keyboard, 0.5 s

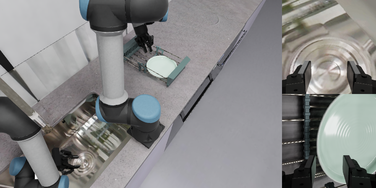R 37 746 847, 32 88 -36, 72 -47 -51, 32. L -360 1027 262, 64 73 24, 35 0 -94, 42. Camera 856, 0 82 57, 100 0 0

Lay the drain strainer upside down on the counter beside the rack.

R> x1 L> d12 f22 w6 x1
